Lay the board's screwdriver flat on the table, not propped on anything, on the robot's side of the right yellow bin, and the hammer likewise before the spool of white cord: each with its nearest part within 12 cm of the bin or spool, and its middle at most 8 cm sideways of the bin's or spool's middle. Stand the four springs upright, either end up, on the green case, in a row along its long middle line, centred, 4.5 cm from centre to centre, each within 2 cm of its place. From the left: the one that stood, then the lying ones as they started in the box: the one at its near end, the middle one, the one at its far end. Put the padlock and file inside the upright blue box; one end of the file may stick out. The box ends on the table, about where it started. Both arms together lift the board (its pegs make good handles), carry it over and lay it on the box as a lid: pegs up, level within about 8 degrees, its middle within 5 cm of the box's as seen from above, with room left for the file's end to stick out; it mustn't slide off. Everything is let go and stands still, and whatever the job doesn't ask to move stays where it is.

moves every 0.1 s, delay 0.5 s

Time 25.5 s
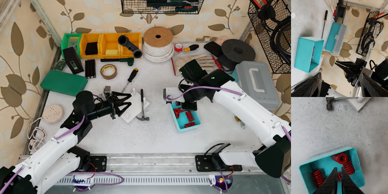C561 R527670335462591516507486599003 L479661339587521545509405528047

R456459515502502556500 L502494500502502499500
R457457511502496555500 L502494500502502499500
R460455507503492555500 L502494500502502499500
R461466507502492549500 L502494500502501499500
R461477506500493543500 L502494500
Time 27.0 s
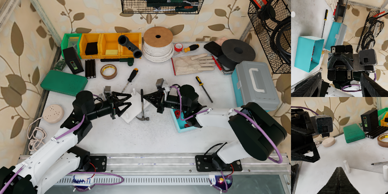C561 R491665343404507526527529592000 L479661338587521544509405528047

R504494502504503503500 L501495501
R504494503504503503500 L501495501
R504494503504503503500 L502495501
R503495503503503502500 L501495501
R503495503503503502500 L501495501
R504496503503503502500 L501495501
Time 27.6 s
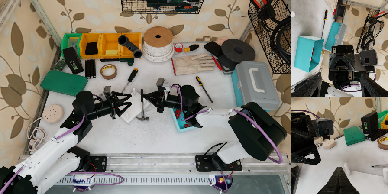C561 R491664343404505527527529592000 L479661338587521544509404528047

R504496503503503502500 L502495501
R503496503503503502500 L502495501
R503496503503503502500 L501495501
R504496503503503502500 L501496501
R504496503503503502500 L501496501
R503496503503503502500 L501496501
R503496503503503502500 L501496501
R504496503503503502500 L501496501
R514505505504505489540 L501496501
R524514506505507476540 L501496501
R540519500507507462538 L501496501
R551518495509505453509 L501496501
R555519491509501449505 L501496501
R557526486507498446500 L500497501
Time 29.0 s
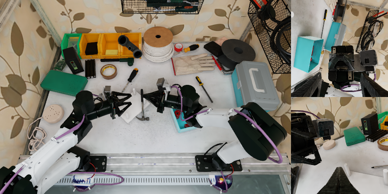C561 R491664343404505527527529592004 L479661338587521544509404528047

R557536485502492443500 L500497501
R558539484499487442500 L500497501
R557533484497481445500 L501497501
R556529483496477448500 L501497501
R556523482493473452500 L500497501
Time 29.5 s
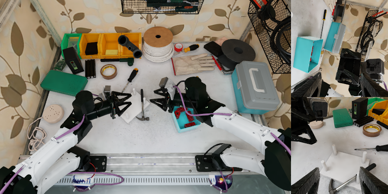C561 R502662341412536532537507593047 L479660339587520545509404527047

R555516483492470456500 L500497501
R550514488491469460500 L500497501
R546514493491468463500 L500497501
R535530498492474471500 L501497501
R525544502495480478500 L501497501
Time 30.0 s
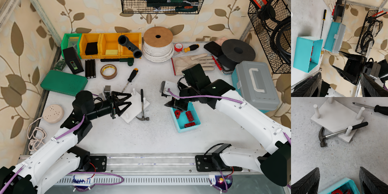C561 R518668339443579521519488597047 L479660339587520545508404527047

R517545501496488486500 L500498501
R512540499497494492500
R508525501499497496500
R506515501
R504508501
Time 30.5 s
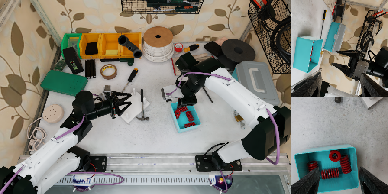C561 R529673338475597500482496598047 L479660339587520545508404527047

R502507499500500497500
R503506498
R504506499499501497500
R504506499
R504506499
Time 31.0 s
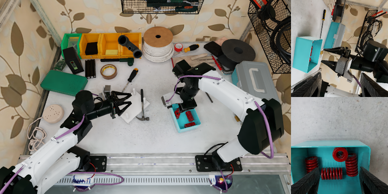C561 R532683337483598494475501597047 L479660339587520545508404527047

R504506499
R504506499
R504506499
R504505498
R503504499
R501502500
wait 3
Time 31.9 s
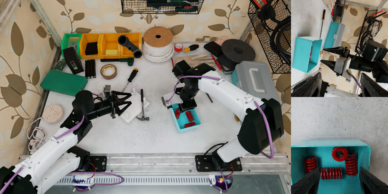C561 R532684337484599495475501597047 L479660339587520545508404527047

hold
R496509505501500505500
R492518509501501509500
R493527509501500509500
R493528508501500508500
R494527507501499506500
R494526505501499505500
R496523503501499504500
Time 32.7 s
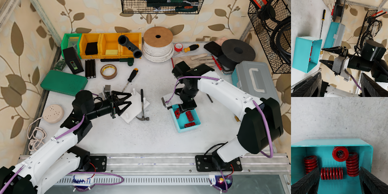C561 R533686337484599494476502597047 L479660339587520545508404527047

R497520502500499504500
R497511501500499504500
R497504501500499503500
R497500500
R497500499500499501500
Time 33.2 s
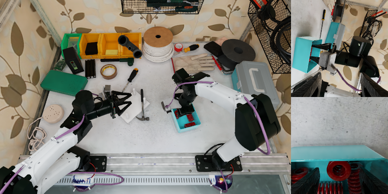C561 R532698337482598493477502597047 L479660339587520545508404527047

R498500499
R498499499
hold
hold
R499499499500499500492
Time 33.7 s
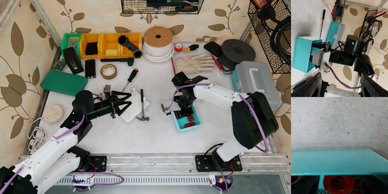C561 R532702337482598493477502597047 L479660339587520545508404527047

R499499499500499500492
R499500499500499500484
R499499499500499500484
R499499499500499501484
R499499499500499500484
R499500499500499500492
R499500499500499500492
R499500499500499500492
